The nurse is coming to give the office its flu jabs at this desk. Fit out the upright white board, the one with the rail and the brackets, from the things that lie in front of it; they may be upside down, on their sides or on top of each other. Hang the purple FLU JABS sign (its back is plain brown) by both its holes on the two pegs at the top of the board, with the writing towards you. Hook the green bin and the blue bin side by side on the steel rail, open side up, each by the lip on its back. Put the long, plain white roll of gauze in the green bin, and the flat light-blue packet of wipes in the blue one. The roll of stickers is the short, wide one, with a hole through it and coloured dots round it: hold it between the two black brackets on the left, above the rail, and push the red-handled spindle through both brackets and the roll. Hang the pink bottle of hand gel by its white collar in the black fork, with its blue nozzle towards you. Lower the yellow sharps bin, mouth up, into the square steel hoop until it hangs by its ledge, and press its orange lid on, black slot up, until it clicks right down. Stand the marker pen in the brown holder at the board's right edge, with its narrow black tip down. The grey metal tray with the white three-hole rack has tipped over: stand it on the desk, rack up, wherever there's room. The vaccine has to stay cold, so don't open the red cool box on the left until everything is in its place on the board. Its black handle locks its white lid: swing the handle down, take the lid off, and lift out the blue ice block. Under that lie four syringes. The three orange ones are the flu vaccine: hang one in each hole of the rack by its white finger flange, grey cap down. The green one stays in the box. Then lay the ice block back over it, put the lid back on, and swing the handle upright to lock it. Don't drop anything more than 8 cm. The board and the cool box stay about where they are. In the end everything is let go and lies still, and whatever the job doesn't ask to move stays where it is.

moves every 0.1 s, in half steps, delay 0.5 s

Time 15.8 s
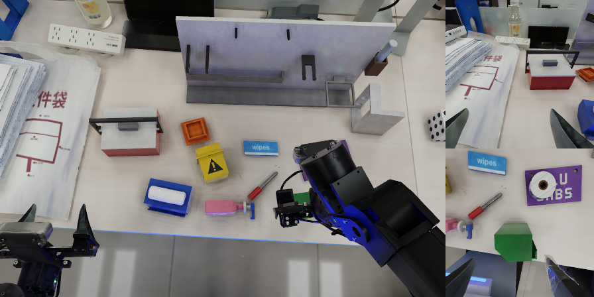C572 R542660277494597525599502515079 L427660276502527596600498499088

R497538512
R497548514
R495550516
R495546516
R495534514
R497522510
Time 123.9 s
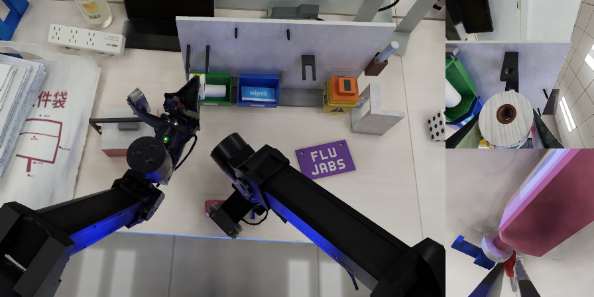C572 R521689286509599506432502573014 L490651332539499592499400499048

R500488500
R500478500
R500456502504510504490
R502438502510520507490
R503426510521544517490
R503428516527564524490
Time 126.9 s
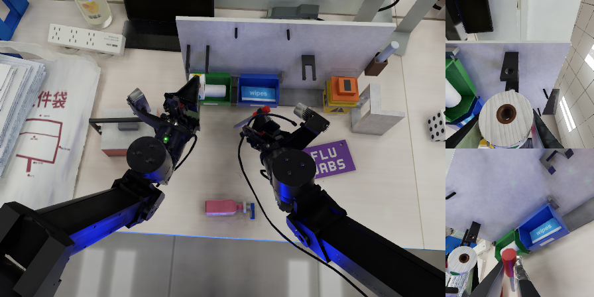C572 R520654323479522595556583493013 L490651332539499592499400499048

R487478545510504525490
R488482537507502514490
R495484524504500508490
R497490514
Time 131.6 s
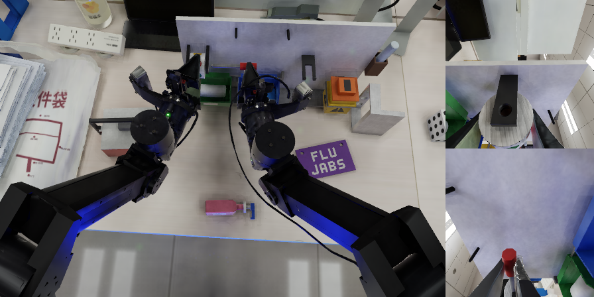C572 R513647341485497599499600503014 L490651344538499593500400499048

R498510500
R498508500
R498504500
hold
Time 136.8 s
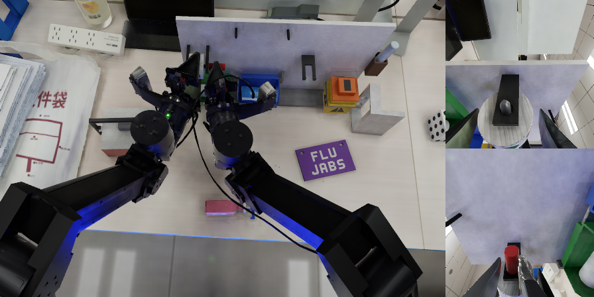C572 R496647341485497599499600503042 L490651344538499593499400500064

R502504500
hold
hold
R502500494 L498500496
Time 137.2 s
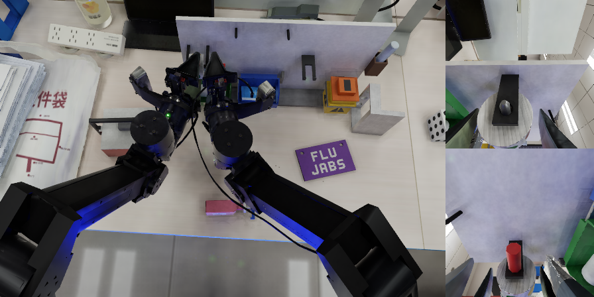C572 R497648342486497599499600502086 L490651344538499593499400500064

R501500490 L495500490
R504498472 L491500477
R503490456 L486500465
R509484441500500500500 L479498449
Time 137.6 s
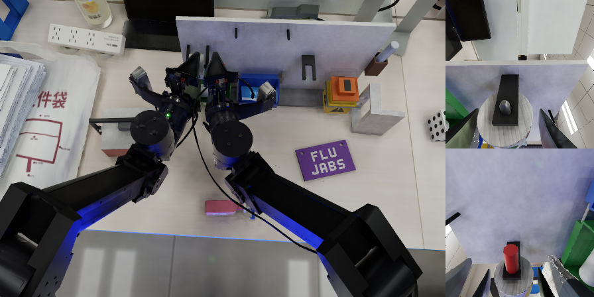C572 R498648342486498599499600502087 L490651344538499593499400500064

R514488431496500496500 L478496439502500504500
R532494428481500485500 L469494424503498516500
R544502429469500476500 L461492410504496528500
R564514438454502471500 L448492401502494542500
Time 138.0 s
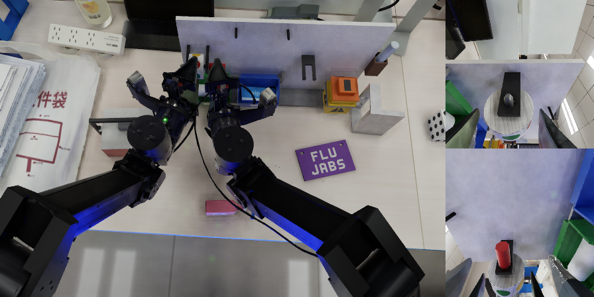C572 R499650337486500599500600500087 L488651340537500593500400500064

R575528444446502465500 L440494399501494556500
R583538453438502466500 L432500404500496566500
R588544459434502468500 L429506410498498572500
R592544463428504472500 L427510418494500574500
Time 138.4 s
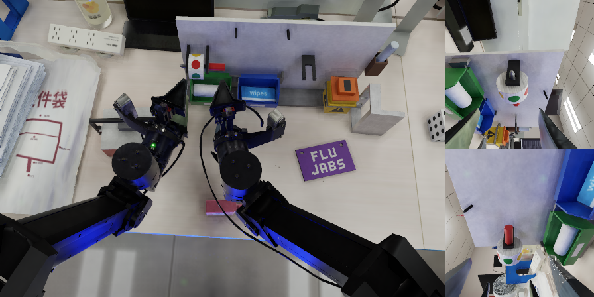C572 R504648324486511598508599490087 L482650325537502593507400499064

R596544462424506474500 L425512424492500577500
R604550460419510479500 L422514428491504579500
R610556458413512479500 L418516429487506581500
R610568456411514485500 L414514429483510583500
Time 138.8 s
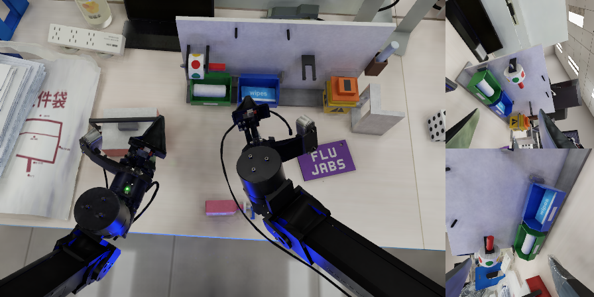C572 R519652316494547588526586456087 L470644305533510594541409496064

R603570454413516489500 L412512431481514585500
R580570459430512494500 L416510435481520581500
R562568466444510497500 L422512438478522577500
R537558478464504498500 L441510451480522561500
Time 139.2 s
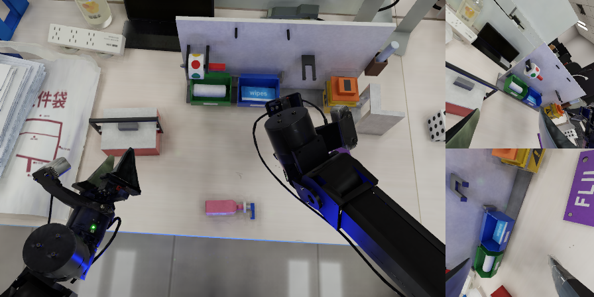C572 R538658313508582557532552421087 L455641291525524594576435496064

R521548487478502499500 L458508462483522547500
R510530491490500501500 L479508477488516529500
R504518494 L491506486491512517500
R502510494 L500506494494508508500
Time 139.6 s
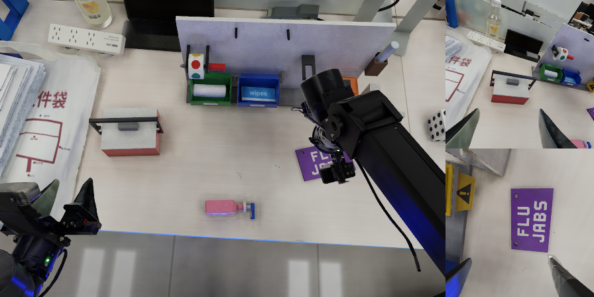C572 R555671308516598515523511403087 L438638280516541590597477494064

R500506494 L502504498496504502500
R500504494 L504504500
R502504494 L502504500
R502504494 L502504500
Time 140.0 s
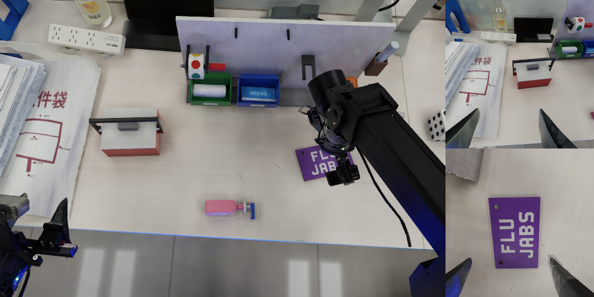C572 R557678307516598507522504402087 L432639275513550586599497486064

R502502494 L502504500
R500502494
R500502496
hold
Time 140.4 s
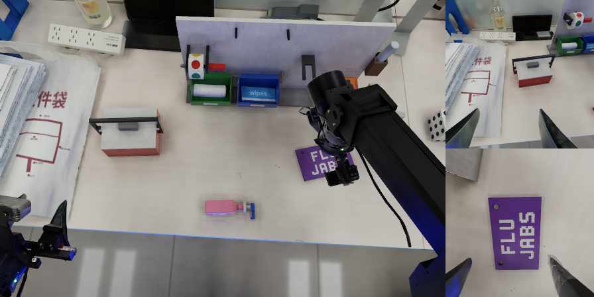C572 R557678307516598508522504402087 L432638275513550586599499485064

hold
hold
hold
hold
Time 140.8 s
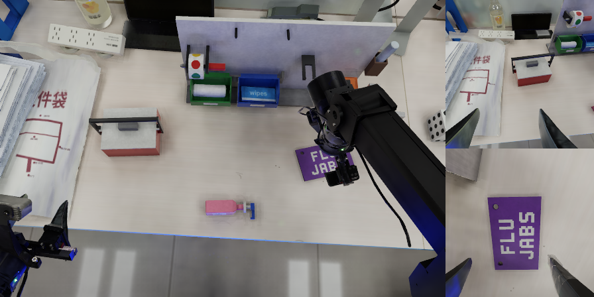C572 R557678307516598507522503403087 L432639275514551585599498485064

R502510500
R504518500
R508532502
R508540506500500498500
R508542508
R508542508
R506528506
R504518506
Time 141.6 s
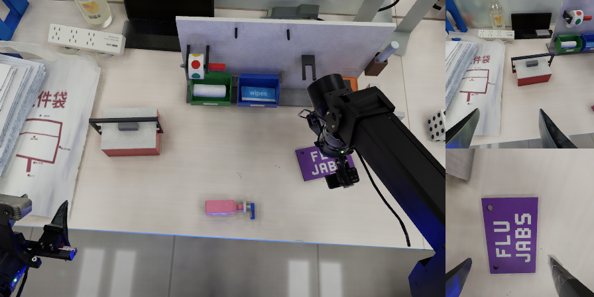C572 R558681306516599505522502403087 L432639275514551585599498485064

R502506506
R502504504
hold
hold
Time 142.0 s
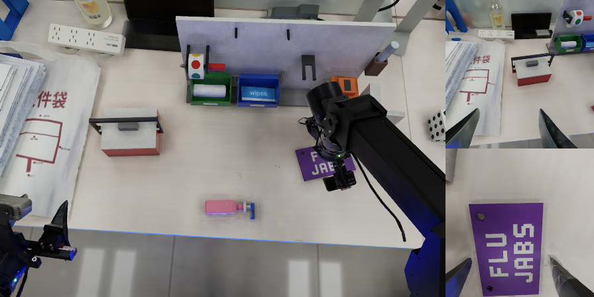C572 R560689306517599504522501402087 L432639275514551585599498485064

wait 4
R502502502502500500475
R502502502502500500475
R502502498500500500485
R502502500500500500489
R502500500500500500489
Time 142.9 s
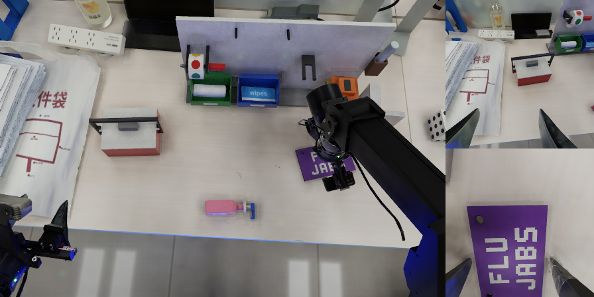C572 R560690307516599505522501403087 L432639275514551585599498485064

R502500500500500500489
hold
hold
hold
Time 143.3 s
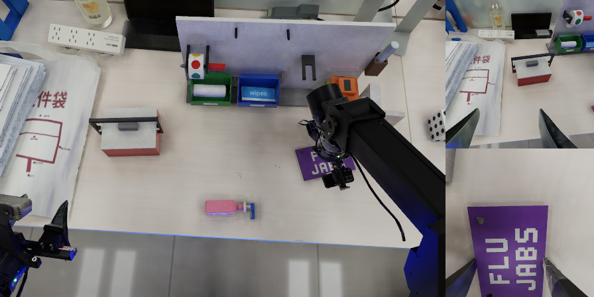C572 R560690307517598506523502403074 L432639275514551585599498485064

hold
R502490500
R500480500
R496452502508498498490
R488426507516496497490
R469398518542490496490
R453388525562488492490
R432386538584488493490
R419390549598492496490
R413394553603498506490
R411394557603504512490
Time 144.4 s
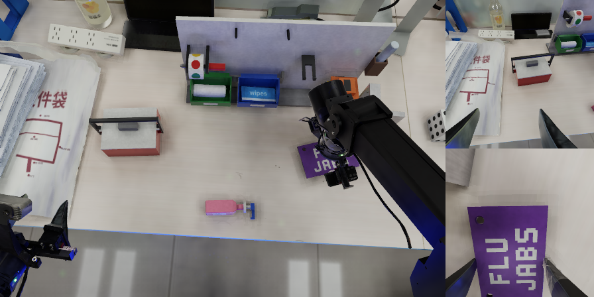C572 R559680307518597515525510404074 L432639275514551585599498485064

R415396559597508520490
R417398557592512525490
R425406560584514531490
R429416558576514534490
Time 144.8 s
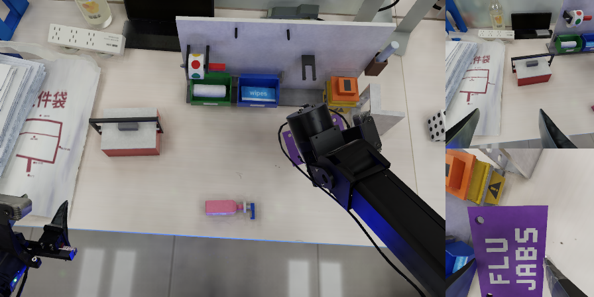C572 R544663312518575564535556425074 L432639275514551585599498485064

R443426559564512534490
R451430561556510533490
R470440562542508526490
R479456559529504520490
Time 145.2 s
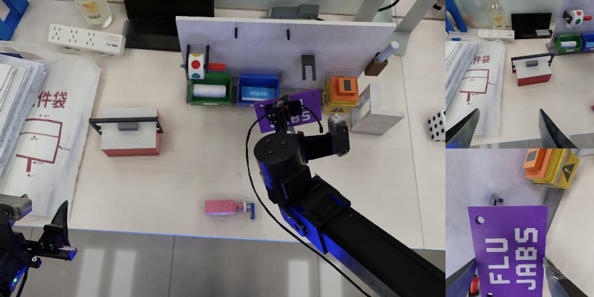C572 R529649322516533593523591464074 L432639275514551585599498485064

R491466549517502513490
R494474540510500507490
R494478526508496506490
R489482515506494504490
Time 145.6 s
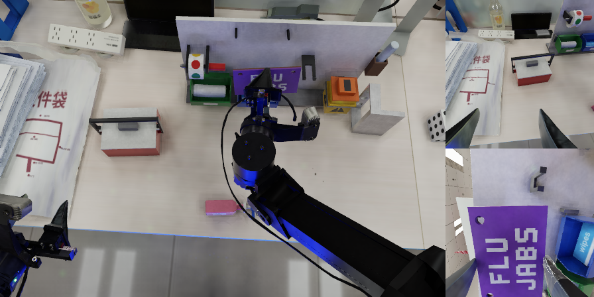C572 R520642334519505598506600494074 L432639275514551585599498485064

R488482507504496504490
R488480503504496504490
R490482503504496504490
R490482501504496504490
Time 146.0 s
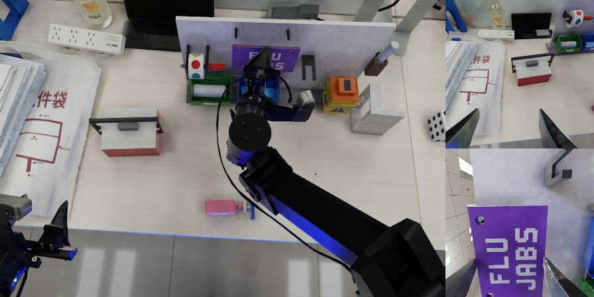C572 R521640341523500597502600500074 L432639275514551585599498485064

R490482501506496504490
R492484500504496504490
R494486500
R496492500
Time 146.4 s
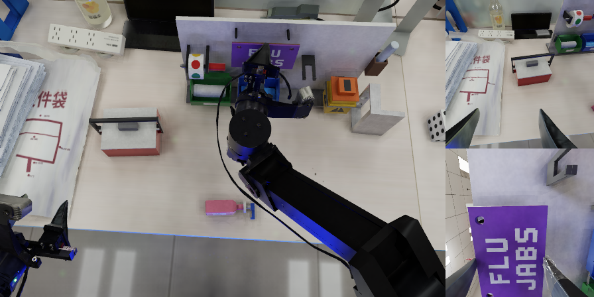C572 R521640342522500597502600500074 L432639275514551585599498485064

R498494498
R500496500
hold
hold
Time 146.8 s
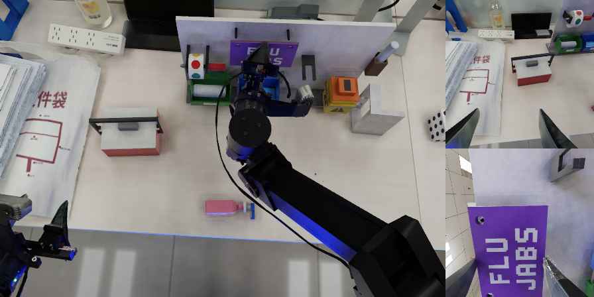C572 R520639343521499598501600501074 L432639275514551585599498485064

hold
hold
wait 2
R500498506
R499498512
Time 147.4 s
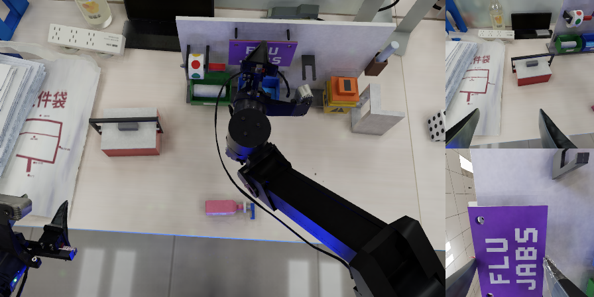C572 R519639342521499598500600501074 L432639275514551585599498485064

R499500512
R498508506
R498516502
R498514502
R498514502
R498514502
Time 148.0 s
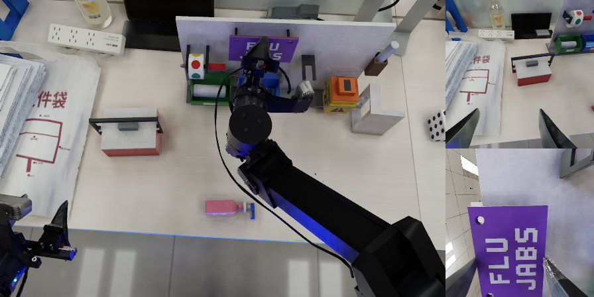C572 R520636344521497598499600503074 L432639275514551585599498485064

R498510500
R500504500
hold
hold
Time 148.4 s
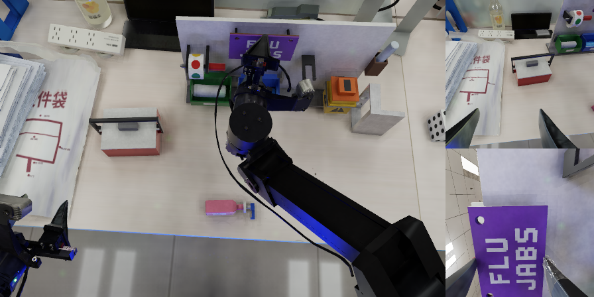C572 R519637344521498598500600502074 L432639275514551585599498485064

R500502506
R501504512
R501502512
R501500512
R501500514
R501502516
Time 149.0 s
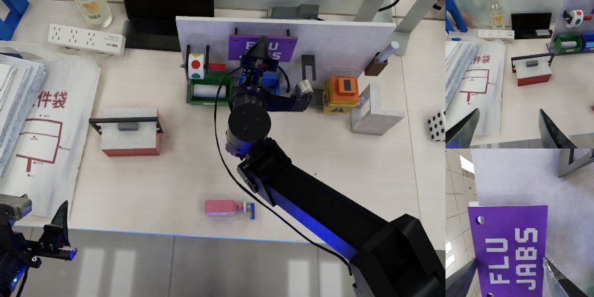C572 R519638344521498598500600502074 L432639275514551585599498485064

R501502512
R500500506
hold
hold
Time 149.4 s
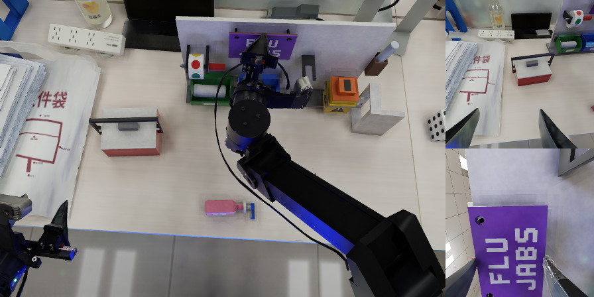C572 R519638347521498598500600502074 L432639275514551585599498485064

hold
R500500500502500500515 L502500500500500500488
R500500500502500500515 L502500500500500500488
R498500492500500500511 L506504502498504502493
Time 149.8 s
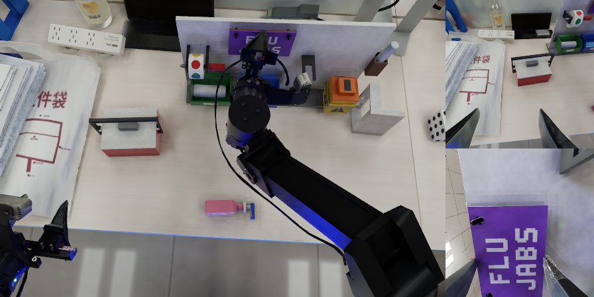C572 R519639348520499598500600502074 L432639275514551585599498485064

R497502486 L510508501496510504500
R492502466 L530518502490524509500
R489496453 L548526503487538513500
R492492432500500492500 L564536504485552515500
R497492420497500484500 L570538502485558515500
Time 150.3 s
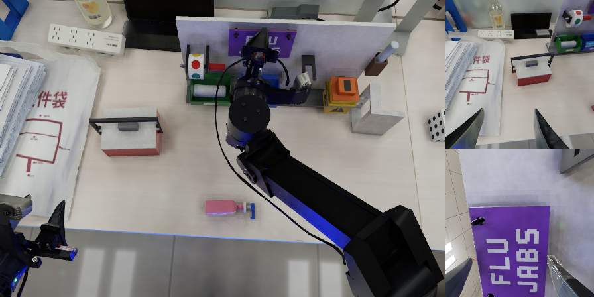C572 R519639348521498598499600502087 L432639275515552584599498484053

R518492403488498465500 L576538502487564515500
R536492392481496449500 L576536502489564515500
R564494388476492433500 L578536501493566510500
R580500389469488424500 L578534503494566508500
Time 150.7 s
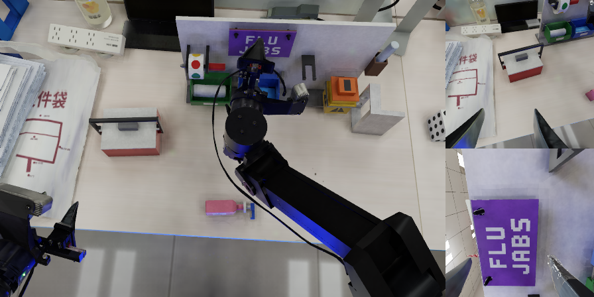C572 R517640340519499598502600500087 L439644276527560576594502465053

R590504395467484420500 L580536503496566504500
R594506398465482420500 L582536503496566502500
R598512402463478420500 L582538501496562500500
R601516404463476422500 L580538499498560498500
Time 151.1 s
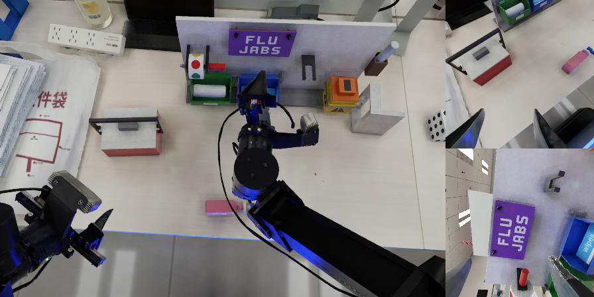C572 R523639321515504599529595491087 L453653277547570553572504431053

R603522406464472426500 L574538498500552496500
R603524406462468430500 L570538496500544494500
R597524408464466436500 L562534496500534494500
R589528409464466440500 L554532497500528494500
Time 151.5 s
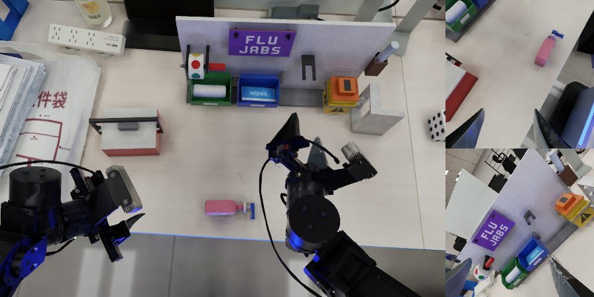C572 R541637301509518598570569481087 L468661278561574527540501408053

R573530418469468450500 L546528497500520494500
R560526424472470460500 L542526496498514494500
R539514444480474471500 L536520494498510494500
R524512457487476479500 L530516494500506496500
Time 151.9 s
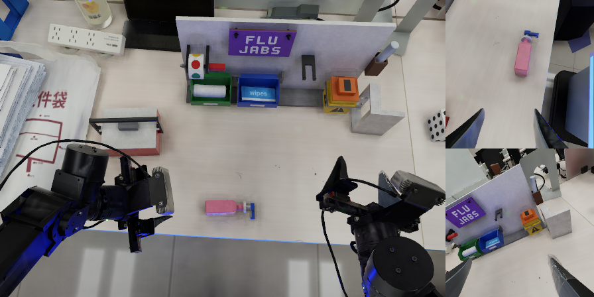C572 R562636284503533594593532485087 L480669278567574508513498401053

R510510473491482486500 L520508495
R503504484496488492500 L512504495
R498502494498494496500 L506504492
L502504492
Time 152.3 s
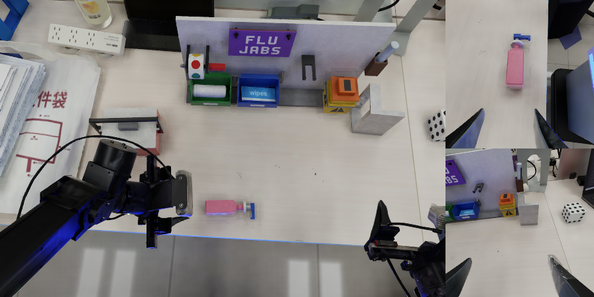C572 R576639270499546589600507497087 L487675279568573501504498400053

L500504492
L500502494
L502502494
L502502494
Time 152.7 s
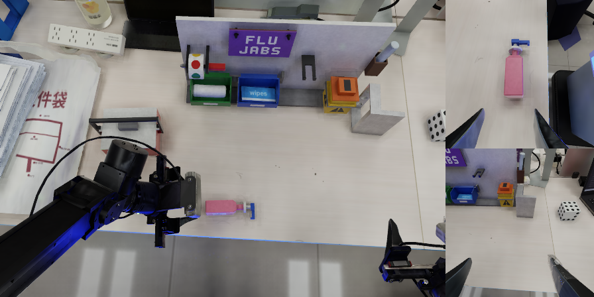C572 R578640266496549587600501504087 L490676279569572501502499400053

L500502494
hold
hold
hold
hold
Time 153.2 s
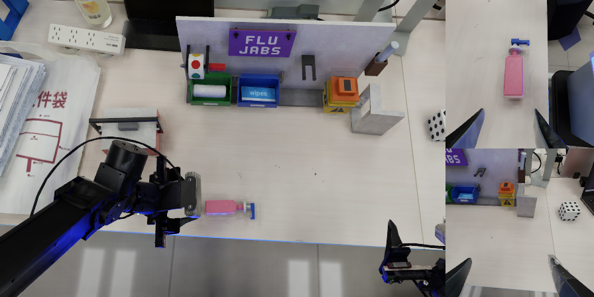C572 R577640266496549587600501505087 L490676278569572501502499400053

hold
L508506500
L516514499
L528526500
L534534504
L537536508
L535534510
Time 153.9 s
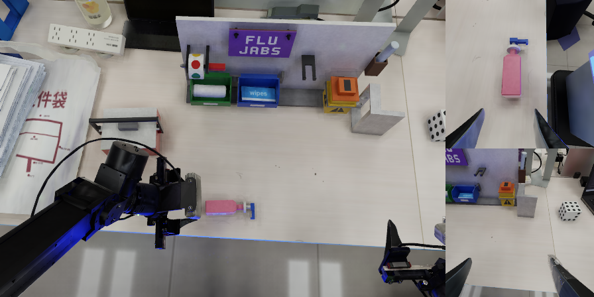C572 R577640266495550587600501505087 L490677278569572500502498400053

L525524509
L515516509
L507508510
L502504508
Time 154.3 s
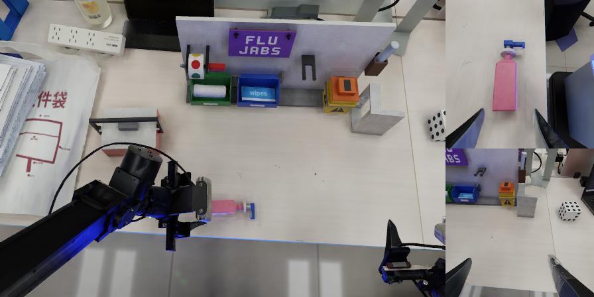C572 R577640266495550587600501505087 L496682277570572498501497400053

L500502506
L500502506
L500502506
L498502506
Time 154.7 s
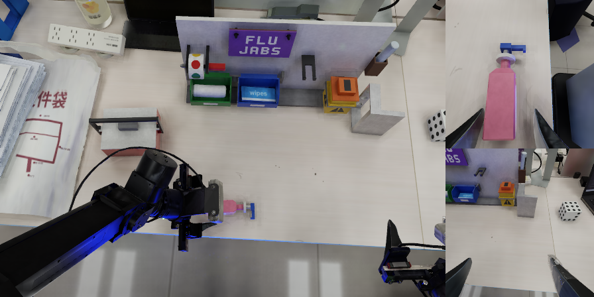C572 R577640266495550587600501505087 L499686277570572499501497400053

L498502504
hold
hold
hold
L500500500500500498462
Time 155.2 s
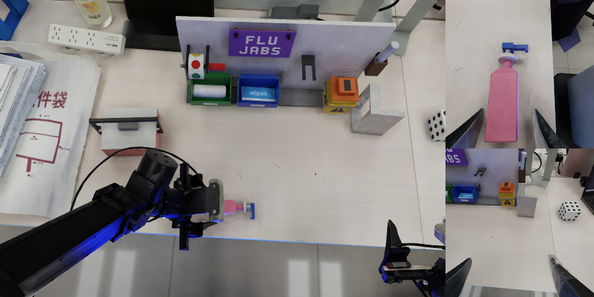C572 R577640266495550587600501505087 L499686278570572500502498400053

L500500500498500498462
L500500500498500498475
L502498498498500500489
L502498498500500500489
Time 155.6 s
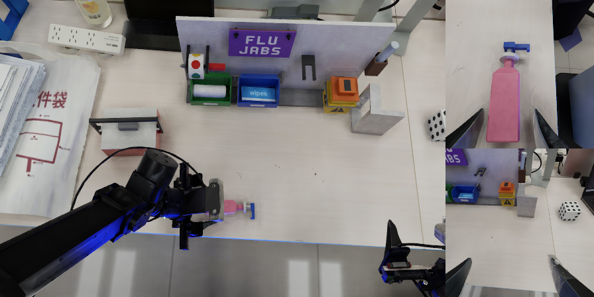C572 R577640266495550587600501505087 L499686278569572500502498400053

L500498500500500500489
hold
hold
hold
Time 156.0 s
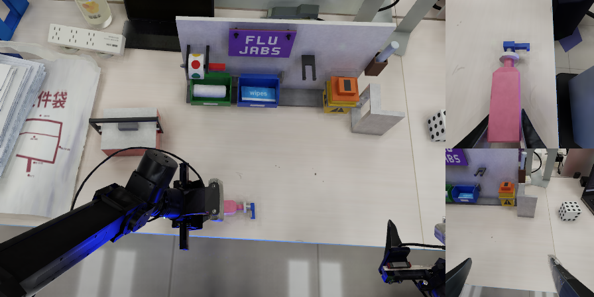C572 R577640266495550587600501505087 L499686278570572500502498400026

hold
R488498505500500506471 L500490500
R477498509503500512471 L500482500
R457492519505502524483 L502460504500500496490
R441488523508504534500 L502440508502498494490
R418486529507506548500 L509416516501498484490
R406480534507508556500 L511400523501496476490
R390476538504508568500 L519388545500494464490
R380472541502506574500 L523384559499494456490
